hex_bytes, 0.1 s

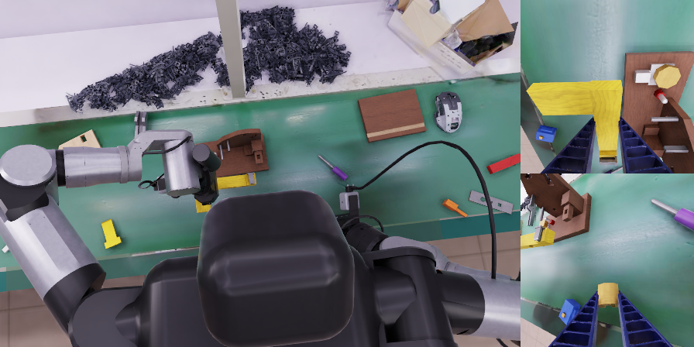R 142 1101 116, -53 67 53, 84 52 19, 26. L -120 1069 187, 9 100 1, -15 0 99, 30. Camera 1159, 0 98 20, 100 0 0

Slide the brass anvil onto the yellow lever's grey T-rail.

8008148057EB870687FFF800800800800800800FFF
